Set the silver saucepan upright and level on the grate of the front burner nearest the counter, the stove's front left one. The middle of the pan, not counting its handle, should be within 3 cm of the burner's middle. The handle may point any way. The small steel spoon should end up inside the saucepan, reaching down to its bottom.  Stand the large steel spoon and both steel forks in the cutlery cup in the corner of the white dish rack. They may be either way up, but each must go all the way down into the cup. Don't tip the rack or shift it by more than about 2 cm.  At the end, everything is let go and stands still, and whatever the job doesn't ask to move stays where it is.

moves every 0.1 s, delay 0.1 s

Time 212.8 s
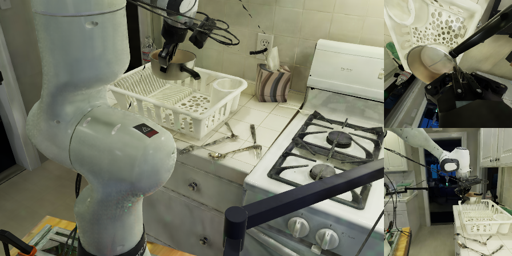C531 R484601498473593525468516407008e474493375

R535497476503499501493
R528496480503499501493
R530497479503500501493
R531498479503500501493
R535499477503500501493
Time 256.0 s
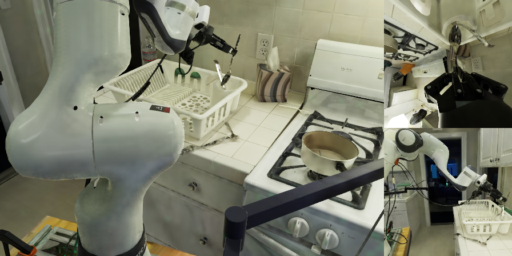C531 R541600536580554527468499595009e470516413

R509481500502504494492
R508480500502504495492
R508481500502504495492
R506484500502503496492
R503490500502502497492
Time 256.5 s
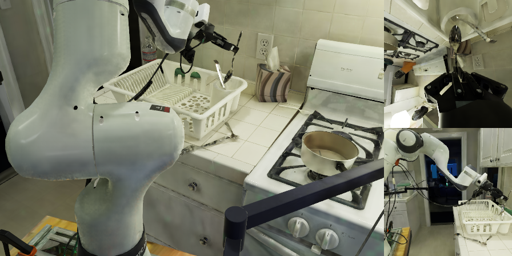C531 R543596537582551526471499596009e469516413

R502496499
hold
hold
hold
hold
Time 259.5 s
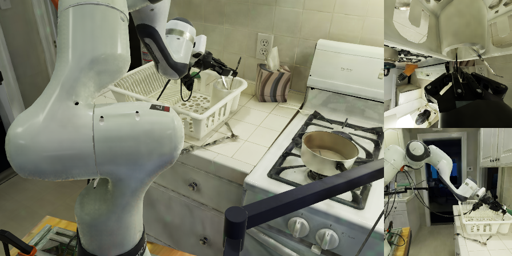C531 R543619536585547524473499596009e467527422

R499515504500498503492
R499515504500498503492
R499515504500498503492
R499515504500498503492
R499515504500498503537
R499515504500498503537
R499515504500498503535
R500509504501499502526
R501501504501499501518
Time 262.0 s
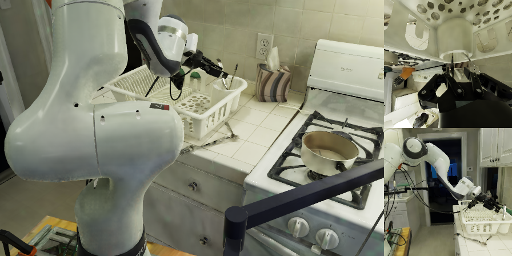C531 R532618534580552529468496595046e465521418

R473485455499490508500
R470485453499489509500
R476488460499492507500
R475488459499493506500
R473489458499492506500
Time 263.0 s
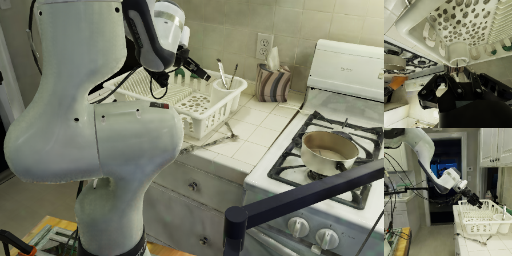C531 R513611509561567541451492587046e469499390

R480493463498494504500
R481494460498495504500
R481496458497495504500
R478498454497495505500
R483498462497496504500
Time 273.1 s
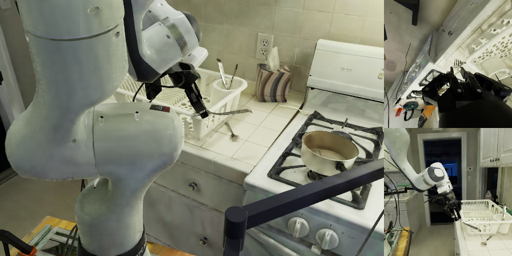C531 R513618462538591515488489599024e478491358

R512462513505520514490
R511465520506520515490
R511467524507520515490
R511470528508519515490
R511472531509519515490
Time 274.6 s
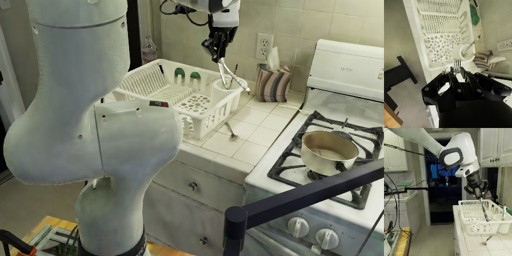C531 R524590496499591542569470566024e480492367

R517493554516512514490
R517493554517512514490
R517495554517511514490
R518497553517510515490
R517498553517509516490
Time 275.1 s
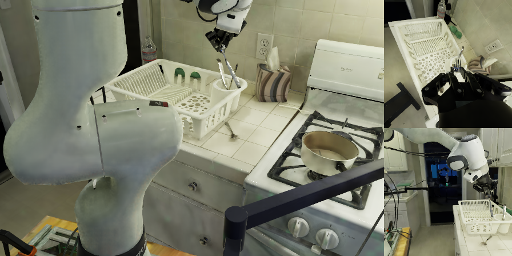C531 R527587513489578561585476546024e476495381

R515499553517507517490
R512499541512504512490e507517533
R511500538511503511490e510517530
R509499536512503512490
R508497534512503512490
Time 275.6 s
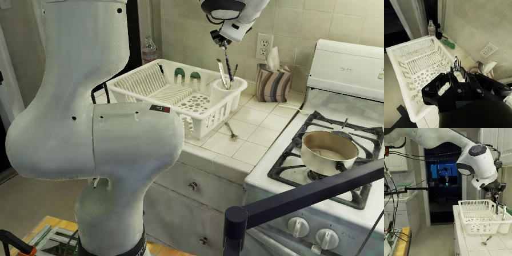C531 R530588527482565574593486534024e477501393

R508498526510501508490
R507499524509501507490
R506498522508501507490
R506498521508501507490
R506498519508500506490
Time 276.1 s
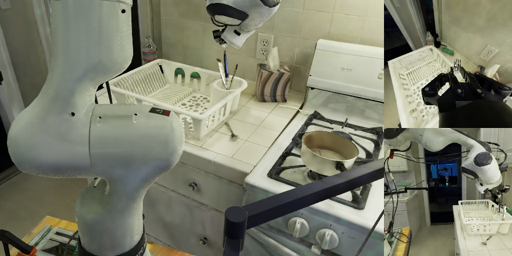C531 R531589534478556580595495530024e479505399

R506499518507500505490
R506499518507500505490
R506498518507501505490
R505498516507500504490
R505497512506500502490
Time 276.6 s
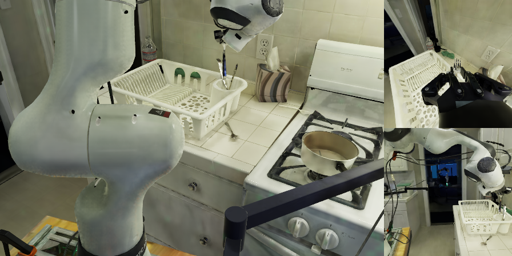C531 R532589538475551583596500528024e480507402

R505497509505500501490
R505496508504500500490
R504495507504499500490
R504495507504499500490
R504497505503499500490
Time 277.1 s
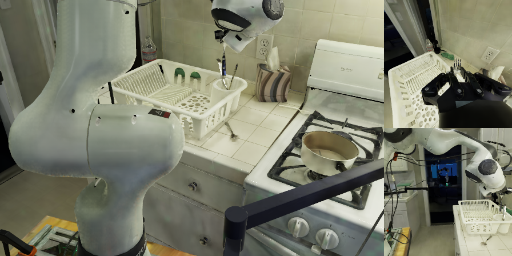C531 R532589540475548584596501528024e481508404

R503499503
R501500502
hold
hold
hold
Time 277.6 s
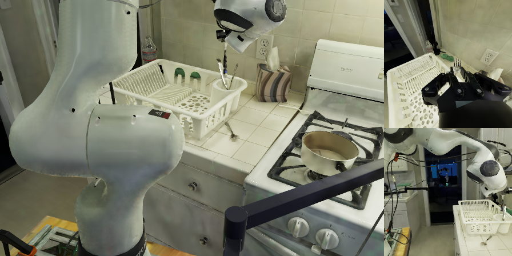C531 R533589541474547585596500529024e481509404

hold
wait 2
R499515499
R497530499
R496538499
R495547499
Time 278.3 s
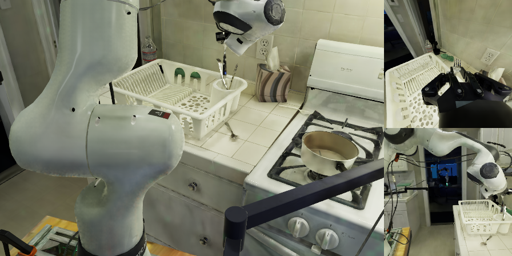C531 R533594541475546585596500529024e482511406

R495547498
R496543498
R497530498
R499524498
R500518499
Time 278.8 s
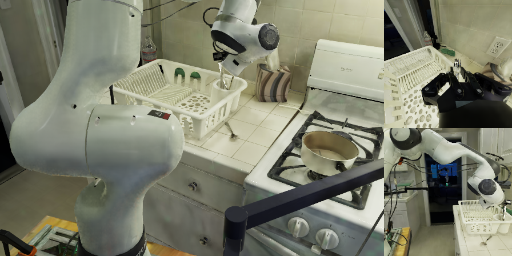C531 R531608541474547584596501529024e482516412

R500516499
R500516499
R500514500
R500512500
R500511501
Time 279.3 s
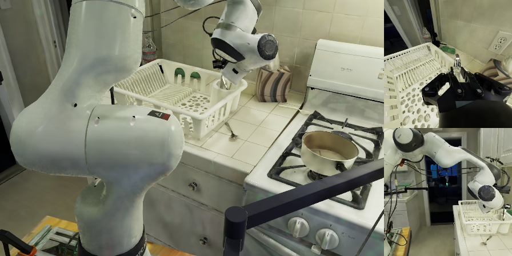C531 R531615541474547584596501529024e483518414

R500510501
R500510501
R500509501
R501506501
R501503501
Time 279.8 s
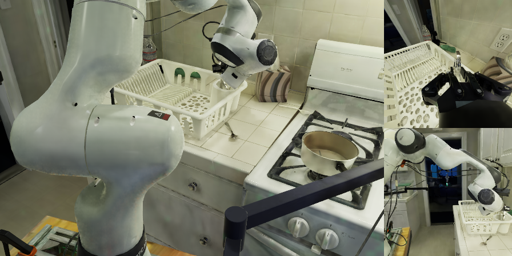C531 R531618541474547584596501529024e483520415

hold
hold
hold
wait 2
R500501500500500500519
R500500500500500500519
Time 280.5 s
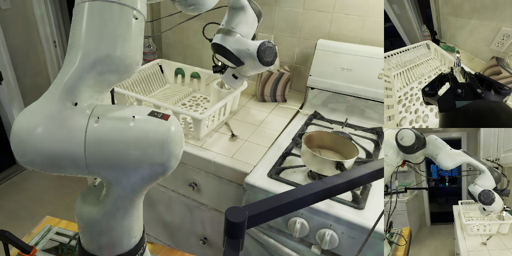C531 R531618541474547585596500529024e484520415

R500500500500500500519
R500500499500500500511
hold
hold
hold
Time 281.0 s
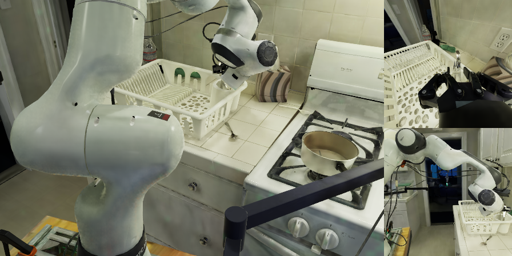C531 R531618541474547585596500529043e484520415

hold
hold
hold
hold
hold
R503493487
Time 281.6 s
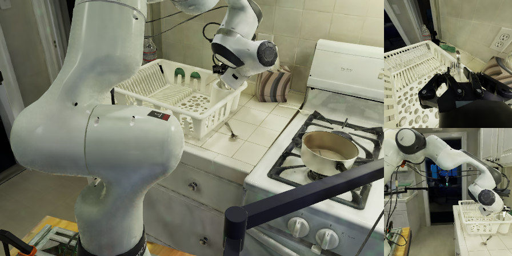C531 R531618541474547585596500529043e484520415

R507486474
R508483469
R508479459500496499500
R507477452499492499500
R503482459499493499500
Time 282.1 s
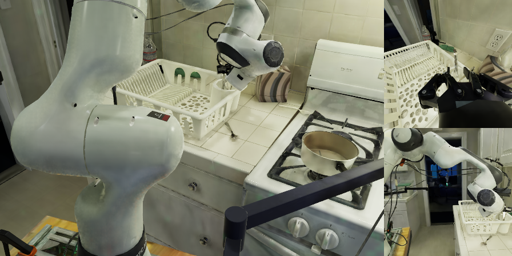C531 R536615534473546584595499531043e485517411

R504486456498493499500
R503490452497492498500
R503493449496491497500
R506498446495492497500
R507502445495494497500
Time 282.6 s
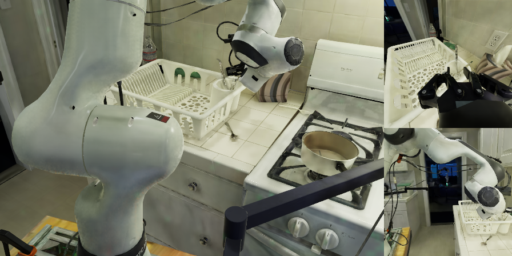C531 R540613521468548581592497538043e487512405

R506506446494495497500
R503515449493497497500
R502522453491499497500
R500527457491500497500
R499534463489502496500
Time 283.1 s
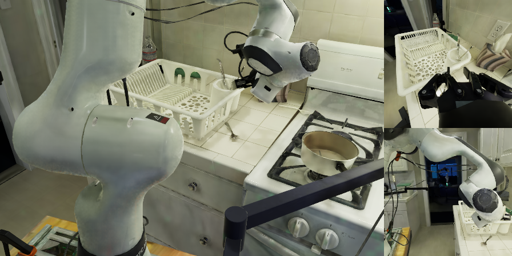C531 R544618505467555577591497542043e489509401

R499539468488505495500
R499542472486507495500
R496545480485509495500
R494544487485510495500
R493539492486511496500
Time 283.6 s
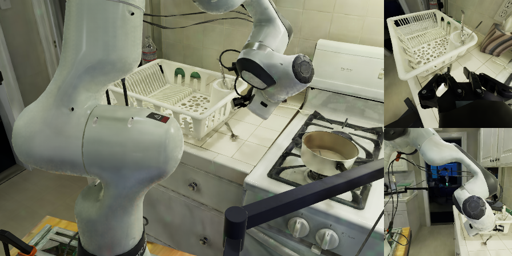C531 R543633495473565571593498537043e488509402

R495531495488510497500
R496524498490509498500
R498519499491509498500
R499515499492509499500
R499512500493508499500e495503504
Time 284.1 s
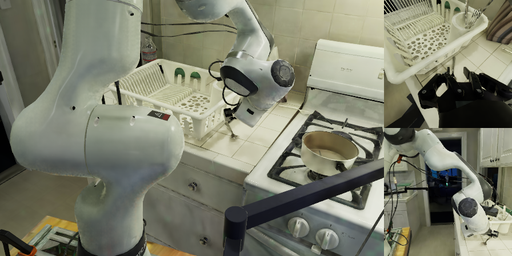C531 R539644494480574565596500529043e485512407

R500510501494507498500
R501509501494507498500
R502509501494507498500
R503509501494507498500
R503507501495507498500
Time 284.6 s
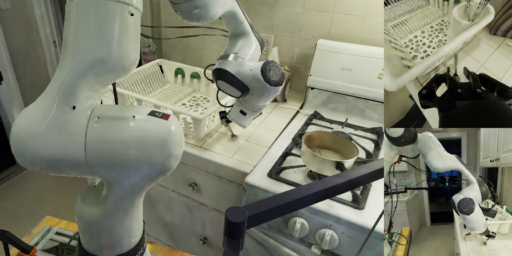C531 R537647494483576562597501526043e483513408

R504504502496506498500
R505502502497505498500
R506500502497504498500
R507500502497504498500
R507500502497504498500
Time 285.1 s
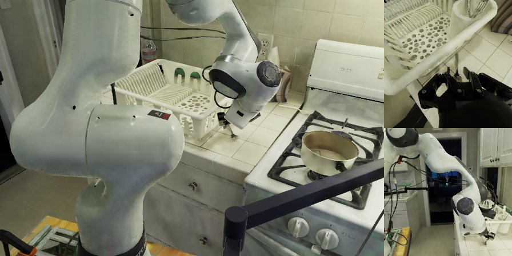C531 R536649494485577561597501523043e483513409

R505500502498503499500
R503500501
R502501500
R502501499
R501500498
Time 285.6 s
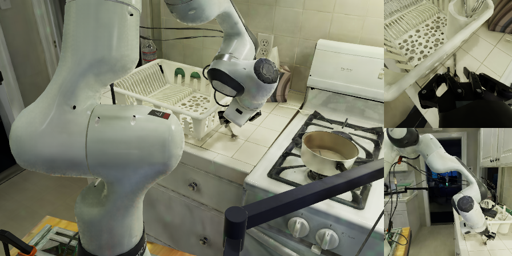C531 R538649495487579560598500520043e482514409

hold
hold
hold
hold
hold
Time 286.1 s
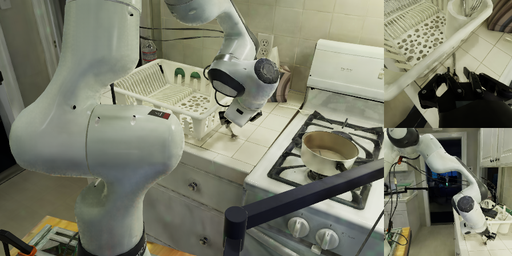C531 R538649494488579560598500520043e482514410

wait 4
R499501502500500500484
R498503505500500500484
R498505507500500500488
R499506508
R500508508
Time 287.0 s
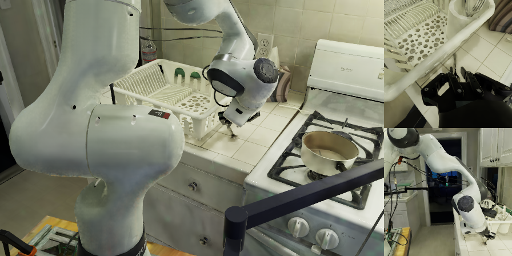C531 R537649495487579560598500521027e482514410

R501510507500502500500
R501512507
R501511507
R501511507
R501510507
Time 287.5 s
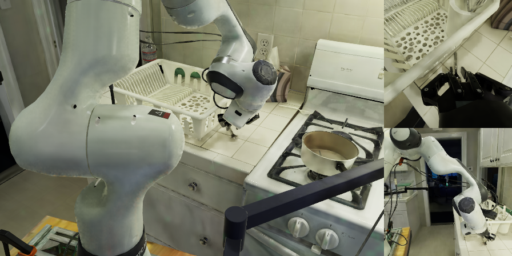C531 R537652495487580559598500520028e482516412

R501510507
R501510507
R501510507
R501510507
R501510507
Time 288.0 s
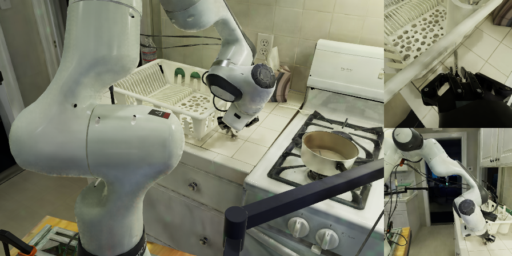C531 R537655495488580558598501519028e482518413

R501510506
R501507506503500500500
R501505506503500499500
R501504506503500499500
R501504506503499499500
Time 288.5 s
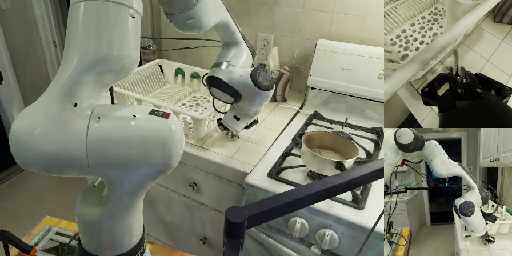C531 R537656496488580558598501518028e482519414

R501504505503499499500
R501504505
R500500500500500500500
R500500500
hold
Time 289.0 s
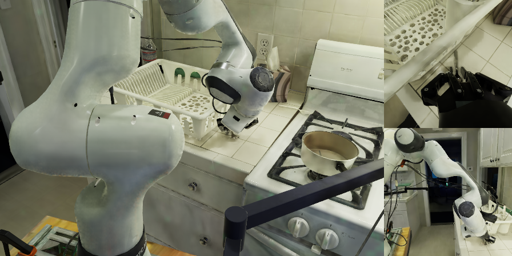C531 R537656496488580559598500519028e482519415

hold
R500500500500500500473
R500500500500500500473
R500500499500500500476
R499501498500500500485
R499501498499500500492
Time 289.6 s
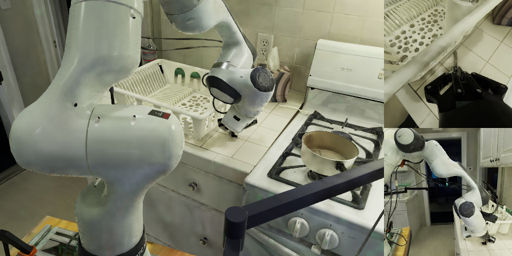C531 R537656497488579560598501518009e482519414

R499501498499500500492
R499501498499500500492
R499501498
R499501498
R499501498
R499501498
R505489494
R511477490
R521469482
R528462475499501500492
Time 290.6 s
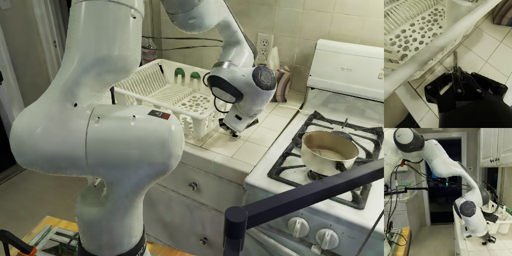C531 R539655496488580558598500520009e483518413

R535456464496500499492
R538452457493498500492
R539449453492497500492
R537448452491497501492
R536449451492498502492
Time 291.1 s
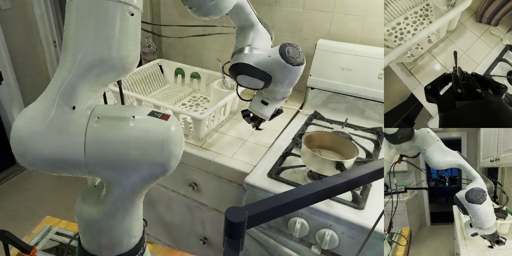C531 R557642483492586550597496523009e486511406

R536452451492498502492
R530459456493498503492
R526465461494499503492
R523469467495499503492
R515476478497500503492
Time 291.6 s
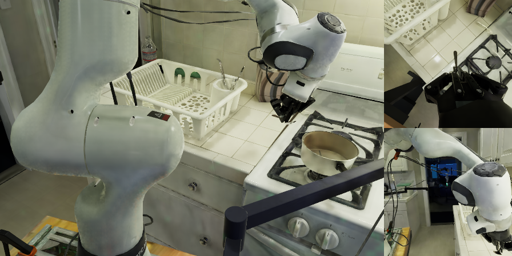C531 R573627466492591540596496527009e488505396

R516478479497500503492
R519478477497500503492
R524476473496499503492
R519479478497500503492
R522482477497500503492
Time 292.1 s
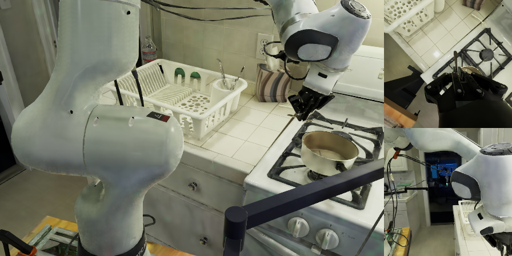C531 R583620456493593535596497528009e491504393

R524485476497500503492
R528486472496500502492
R523489477497500502492e512504500
R524500477496499502492e515509506
R525510478496498502492
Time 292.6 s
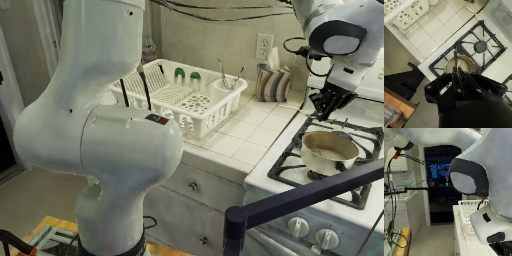C531 R593616447493594532596498527009e495505393

R529518477496498502492
R522516483497498502492
R515525491498498502492
R509531500499498502492
R506535504
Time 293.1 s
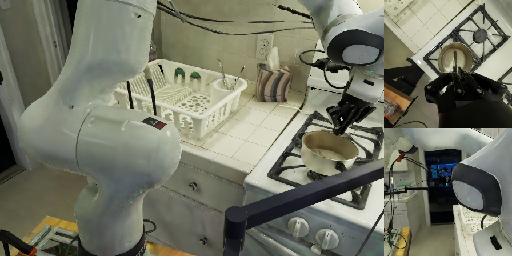C531 R601623439493596528596499527009e500509396

R507533504
R507528505
R507522506
R506516507
R505512507
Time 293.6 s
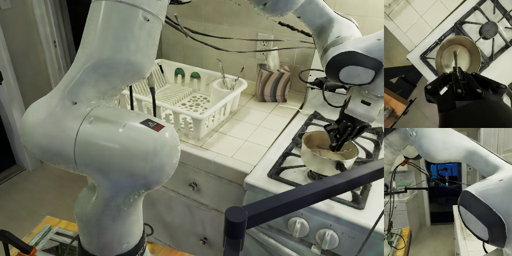C531 R601636439490596526596502528009e504516401

R505509507
R505507507
R505506506
R505506506
R505506506
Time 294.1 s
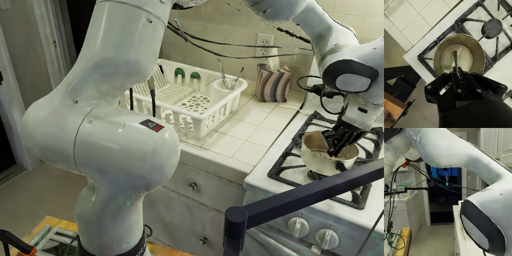C531 R601640440490596526596502528009e505518403

R505504506
R505501505
R506499505
R506497505
R505497505
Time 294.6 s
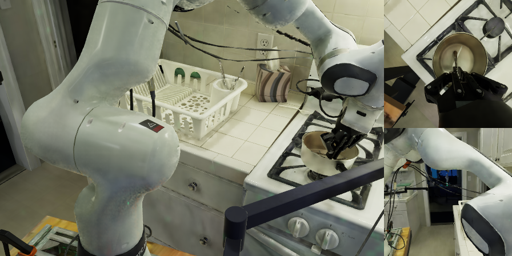C531 R601642440490596526596502528009e506519403

R505497505
R504498504
R503499502
hold
hold
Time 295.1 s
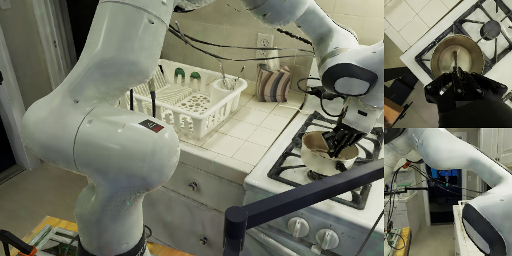C531 R602641441491596528596501528009e506519403

hold
hold
hold
R500499499499500500514
R500499499499500500513
R499499499500500500513
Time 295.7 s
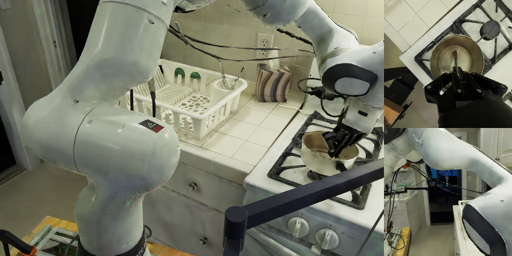C531 R602641441491596528596500528013e506519404

hold
hold
hold
hold
hold
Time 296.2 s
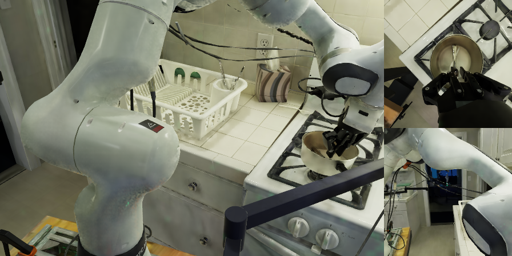C531 R602641441491596528596500528022e505518403

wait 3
R497482495
R497464491
R491445490
R483431490
R481445493501501503500
R481464495501501504500
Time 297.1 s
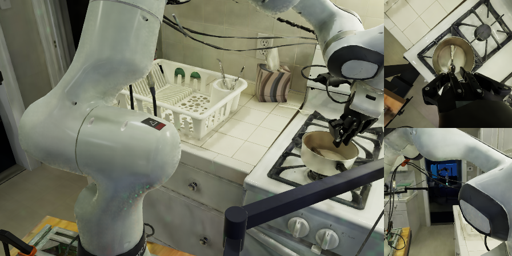C531 R604628439494596527595497530022e502514401

R483484496500501504500
R487496496499501504500
R489499496499502503500
R491498498499502503500
R493496499
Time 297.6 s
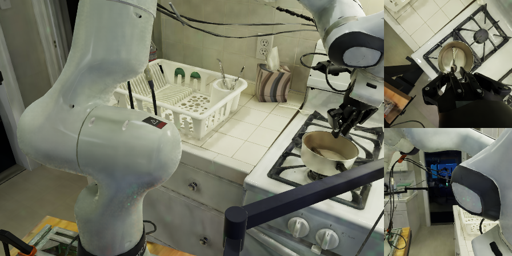C531 R600623438493596528596499529022e499509396

R495495500
R497495501
R499497501
hold
hold
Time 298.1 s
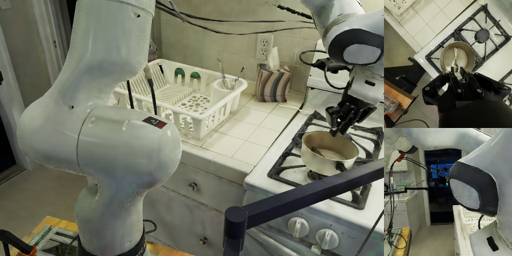C531 R599621438491596528596500528022e499508395

R501502500
R501502500
R502501499
R502501499
R502501499
R502501500
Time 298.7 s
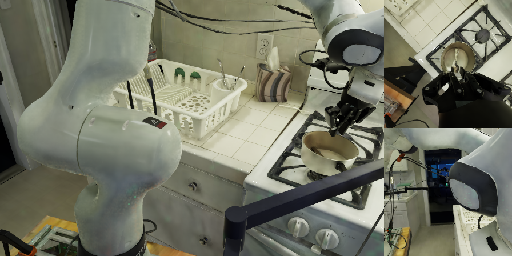C531 R599622438491596528596501528022e499508395

R502501500
hold
hold
hold
hold
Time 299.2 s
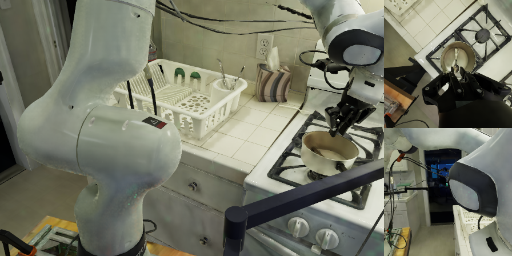C531 R599622438491595528596501528022e499508395

hold
R502500500
R502500500
hold
hold
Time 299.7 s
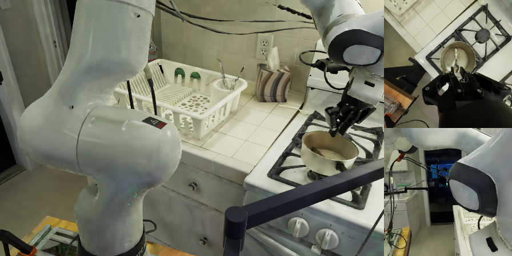C531 R599622438491595528596501528022e499508395

hold
hold
hold
hold
